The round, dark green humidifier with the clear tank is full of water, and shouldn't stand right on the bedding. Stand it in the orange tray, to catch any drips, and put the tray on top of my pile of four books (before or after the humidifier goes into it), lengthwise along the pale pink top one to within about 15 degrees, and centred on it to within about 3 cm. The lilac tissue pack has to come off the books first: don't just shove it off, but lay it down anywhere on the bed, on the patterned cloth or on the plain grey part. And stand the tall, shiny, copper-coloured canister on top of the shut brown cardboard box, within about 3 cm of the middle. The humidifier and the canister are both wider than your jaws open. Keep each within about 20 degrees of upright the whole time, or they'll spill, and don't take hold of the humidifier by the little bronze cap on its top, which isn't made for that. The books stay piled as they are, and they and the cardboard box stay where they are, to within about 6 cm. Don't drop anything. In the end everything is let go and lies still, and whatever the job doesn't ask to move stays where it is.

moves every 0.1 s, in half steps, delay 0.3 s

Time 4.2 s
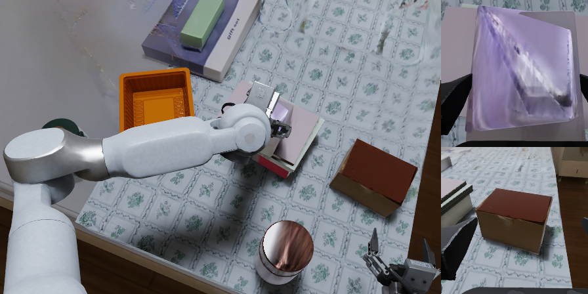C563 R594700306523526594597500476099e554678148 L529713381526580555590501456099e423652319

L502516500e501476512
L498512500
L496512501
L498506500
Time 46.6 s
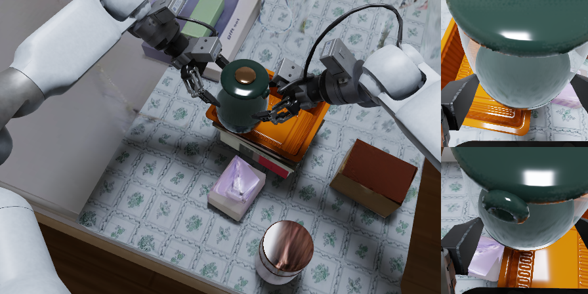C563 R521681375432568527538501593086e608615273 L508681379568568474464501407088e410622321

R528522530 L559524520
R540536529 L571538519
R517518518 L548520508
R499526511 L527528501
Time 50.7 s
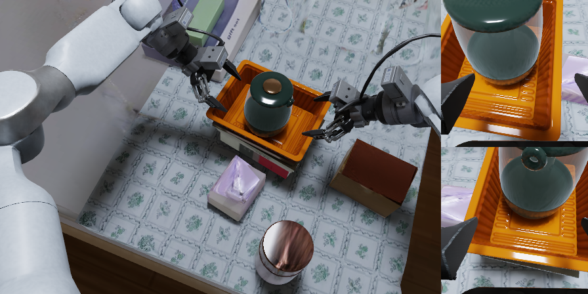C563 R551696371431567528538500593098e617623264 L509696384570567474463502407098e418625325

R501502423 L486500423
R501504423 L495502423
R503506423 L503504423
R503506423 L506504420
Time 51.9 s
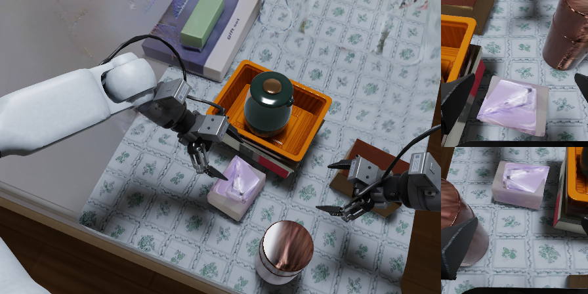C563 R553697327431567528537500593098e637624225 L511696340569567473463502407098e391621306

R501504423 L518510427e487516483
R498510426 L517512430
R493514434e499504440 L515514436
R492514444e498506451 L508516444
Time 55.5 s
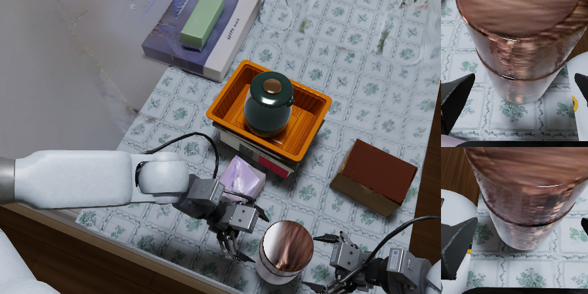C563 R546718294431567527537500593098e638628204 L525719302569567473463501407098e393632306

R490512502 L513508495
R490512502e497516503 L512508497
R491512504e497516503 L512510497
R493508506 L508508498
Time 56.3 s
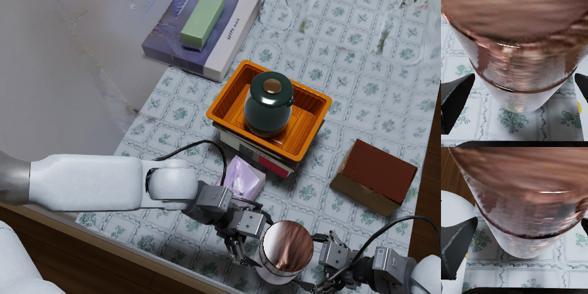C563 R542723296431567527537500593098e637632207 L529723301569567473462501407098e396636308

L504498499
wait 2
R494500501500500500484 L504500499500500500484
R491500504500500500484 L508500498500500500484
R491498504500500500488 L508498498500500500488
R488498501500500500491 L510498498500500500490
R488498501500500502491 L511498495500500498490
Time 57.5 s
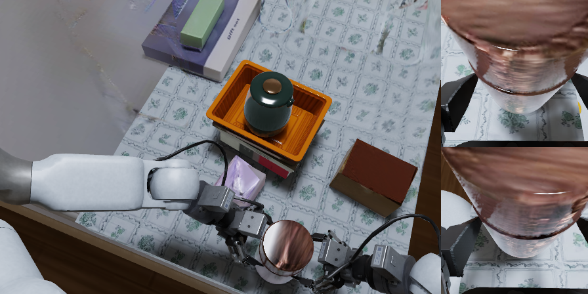C563 R542723297432568528538500593092e637632208 L530723301569568473462501407092e396636308

R485422500 L513422493
R484440502 L513440495
R484472500 L511470493
R483486496 L510486489
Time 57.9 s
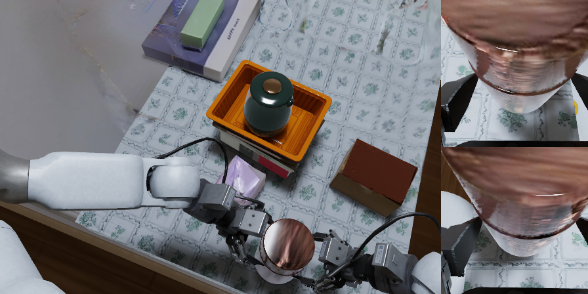C563 R542719297432568528539501592091e638631207 L530719301568568473463500407092e396635308

R483486496 L510486489
R483486496 L510486489
R483486496 L510486489
R483486496 L510486489
R483486496 L510486489
R483486496 L510486489
R483486496 L510486489
R483486496 L510486489
R483486496 L510486489
R483486496 L510486489
R490466502 L517464496
R498444509 L525442502
R512416524 L541412516503504495490
R520400528 L549396521501504496490
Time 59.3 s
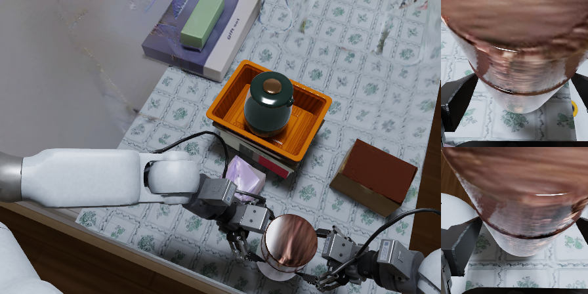C563 R543714297433568528539500592090e638628205 L530715301568568474464500407092e395633308

R533398541 L562394532502504493490
R543406547 L572402539502504493490
R543432549 L573428541500504494490
R541456545e500506516 L570452538500504494490
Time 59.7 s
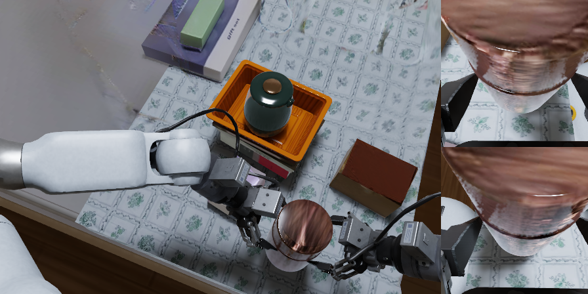C563 R549700302432568528539501592090e639624204 L536700306568569473463500407092e398630312

R536468542e499512521 L565464535
R516476529 L544470520
R518484530 L547478521
R530488536501498504490 L559484528
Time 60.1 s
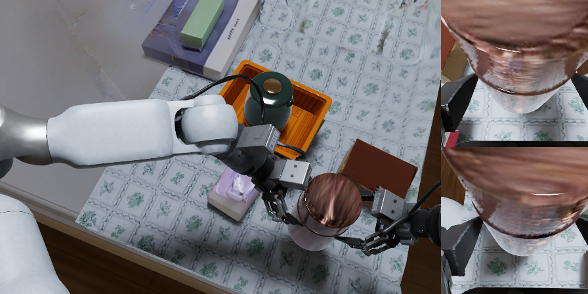C563 R561689311433568528539501592090e639623206 L548690315568568473463500407092e408628319

R541488545 L570482538501504496490
R519488532 L550482524501504496490
R521488532 L550482524501504496490
R531488540503498503490 L559482530500504494490
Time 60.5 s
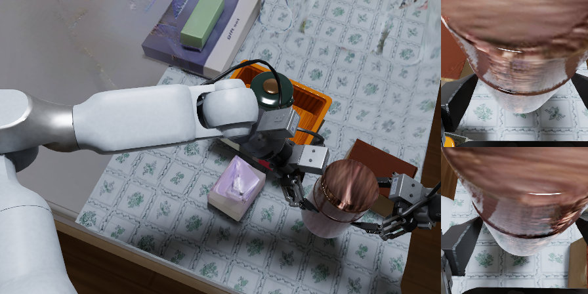C563 R569689318433568528539501592090e639624210 L556689322568569473462500407092e417628324

R541488547503500503504 L570482538500504494490e566486522
R518488530 L549484522e545482515
R521488532502498501490 L550482524
R529490540503496503504 L560484532
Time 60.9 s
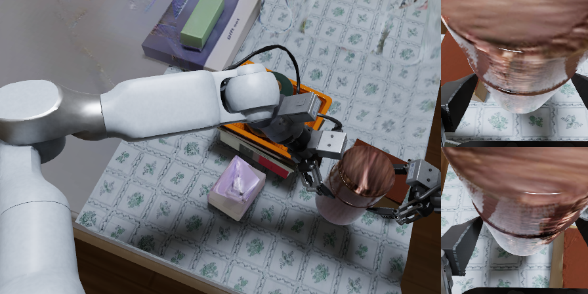C563 R578689325433568529540501592089e638624215 L565689330567569472462500408092e427628328

R539490548e489514546 L570484540
R519490532 L549484522
R517488533501498504500 L548482525
R529488542 L560484532501504496490
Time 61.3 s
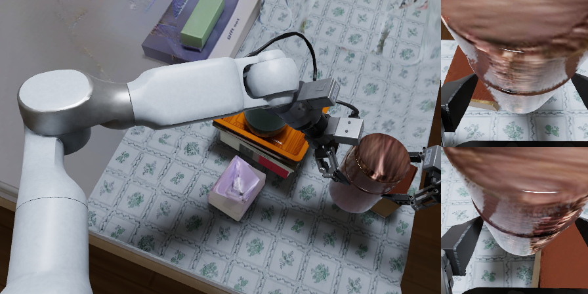C563 R588689332433568530541500591089e637625221 L575690337567569472461500408092e438627331

R540488550 L573482541503504495490
R519488534 L550482524500502494490
R514496530503500503500 L545490522
R517504533 L549496522
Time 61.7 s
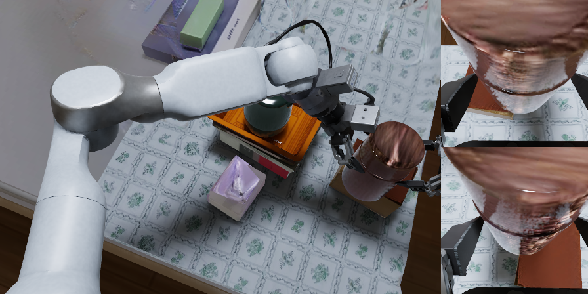C563 R595689338433568529541501591088e636626228 L582690343567569471461500408092e448626332

R519504532 L551498522
R511502528e484490541 L544494518
R503498520e490486532 L536490511
R495504512 L525496502
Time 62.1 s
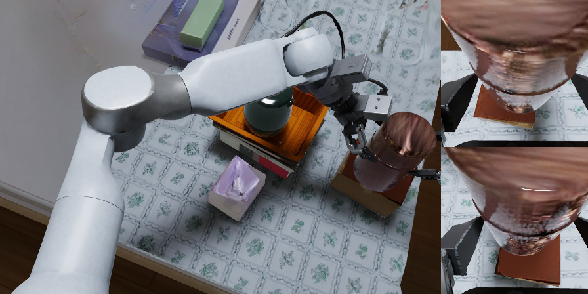C563 R604691345433568531542500591088e633627236 L591691350567568471460501408092e460627332

R487510507 L520502497
R485510506 L517502496
R485508504 L517500494
R483506504 L515498494
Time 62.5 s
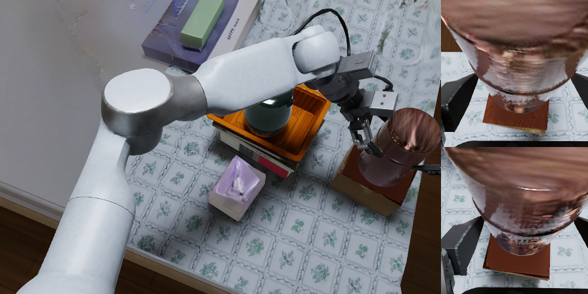C563 R608693349433568531542500591088e631626241 L595694353567568471460501408092e466628331

R483506504 L517500496
R483506506e495492514 L517500496
R483502504e497488511 L515494494
R482498503 L515488494
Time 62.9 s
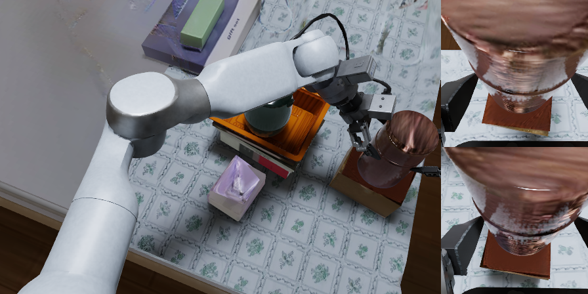C563 R608695349433568531542500591088e630627242 L595696353567568471460501408092e467630331

R482496503 L515488492
R482496503 L515488492
R482496503 L515488492
R482496503 L515488492
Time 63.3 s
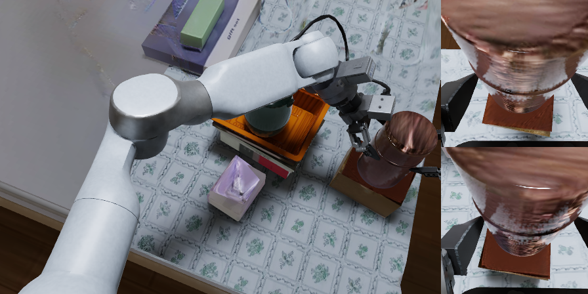C563 R608697349433567531542500591088e630626243 L595698354567568471460500408092e468630330

R482496503 L515488492
R482496503 L515488492
R482496503 L515488492
R482496503 L515488492
R482496503 L515488492
R482496503 L515488492
R482496503 L515488492
R482496503 L515488492
R492496500500496502514 L505488497501504498514
R503496495500496502511 L496488501501504498507
R516486492500498502509 L485478504501502498505
R532478488 L471476509
R535448491 L468450512
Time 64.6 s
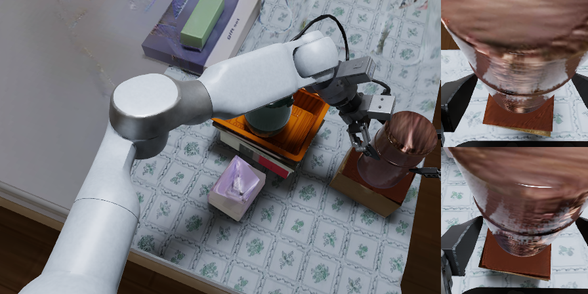C563 R608697349433567530541500591090e630626244 L595698354567568471460501408093e468630330

R535426491 L471426507
R522404496 L483402504
R512398499e511446487 L493396498e483468504
R500434502e506462492 L500434494e492486502
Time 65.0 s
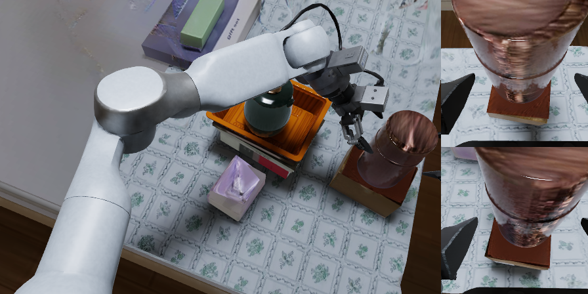C563 R613690346432567529540501592098e631623243 L590690356568568471460501409098e463627332

R502482500 L501478496
R501506496 L497504497
L497502497
L497502497
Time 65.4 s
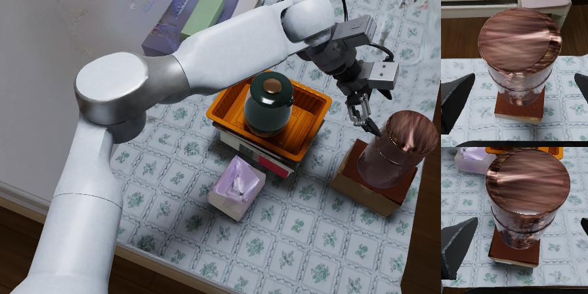C563 R615675346432566530540499592098e632616241 L589675357568567471459502409098e459621332

L498502499
hold
hold
hold
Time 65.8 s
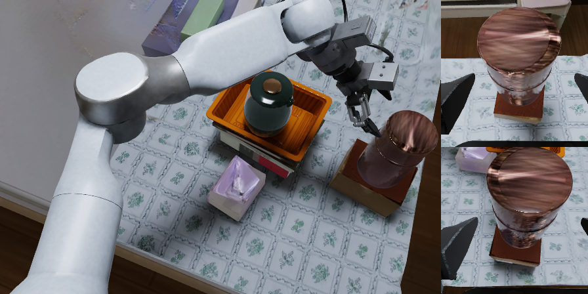C563 R616675346432567530540500592098e632616241 L589675357568567471459502409098e459621332

hold
hold
hold
hold
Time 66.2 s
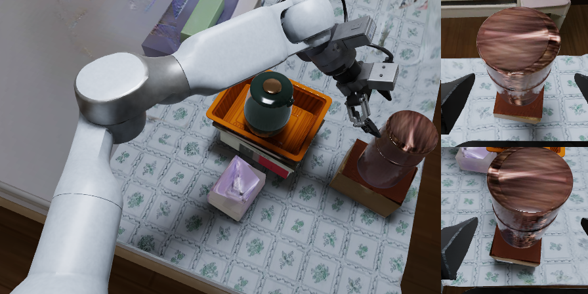C563 R616675346432567530540500592098e632616241 L588675356568567471459502409098e459621332

hold
hold
hold
hold
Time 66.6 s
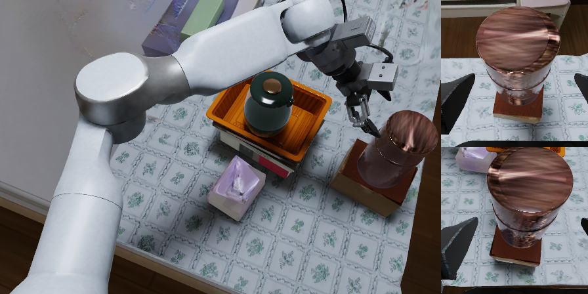C563 R616675346432567530540500592098e632616241 L588675356568567471459502409098e459621332

done
